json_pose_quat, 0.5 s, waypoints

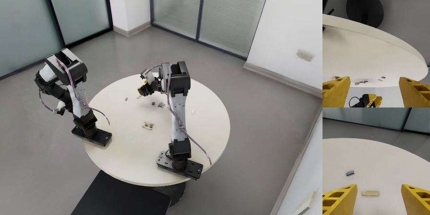R 364 120 88, 21 89 -41, 98 -18 11, 60. L 102 352 70, 37 -37 -85, 69 73 -2, 68. Camera -507 -349 877, 66 27 -70, 38 -93 0
{"right": {"position": [0.364, 0.120, 0.088], "rotation": [0.314, -0.624, -0.559, -0.446], "gripper": 0.060}, "left": {"position": [0.102, 0.352, 0.070], "rotation": [0.248, 0.354, 0.895, -0.110], "gripper": 0.068}}

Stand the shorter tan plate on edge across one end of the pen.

{"right": {"position": [0.370, 0.133, 0.070], "rotation": [0.315, -0.636, -0.556, -0.433], "gripper": 0.059}, "left": {"position": [0.101, 0.380, 0.075], "rotation": [0.262, 0.132, 0.955, -0.052]}}
